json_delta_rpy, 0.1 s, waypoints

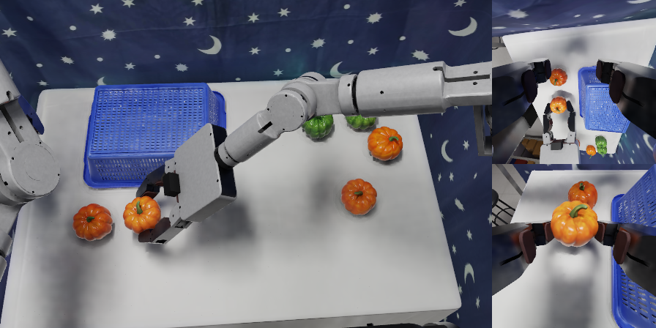R 368 221 70, -11 65 -75, 99 7 -9, 79. L 481 439 196, -13 -5 -99, 98 -14 -12, 101. Camera 66 21 1018, 40 -3 -92, -7 -100 0

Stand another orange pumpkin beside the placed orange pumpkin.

{"right": {"position": {"x": 13.7, "y": 37.9, "z": -28.8}, "rotation": {"roll": 3.9, "pitch": -4.8, "yaw": 3.1}, "grip": 0.77}, "left": {"position": {"x": -0.6, "y": -1.0, "z": -1.3}, "rotation": {"roll": -0.2, "pitch": 0.1, "yaw": 0.3}}}
